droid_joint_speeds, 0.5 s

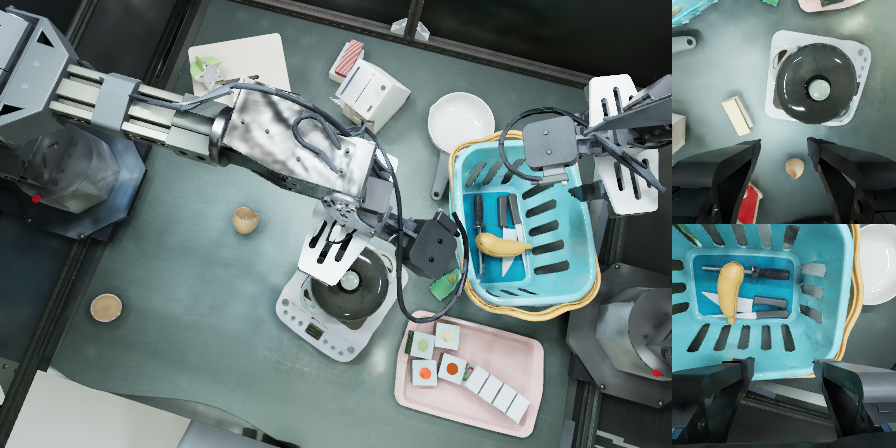R joints -33 -21 28 -3 78 -52, 156 -256 193, 8 4 -100, 93 35 9, 46. L joints 0 21 -20 0 89 10, -3 13 189, 1 0 -100, -98 19 0, 43. Camera -119 -10 719, 22 6 -97, 27 -96 1

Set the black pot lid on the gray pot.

[0.00, 0.00, 0.00, 0.00, 0.00, 0.00, 0.27, 0.03, -0.04, 0.03, 0.00, 0.01, 0.03, 0.31]
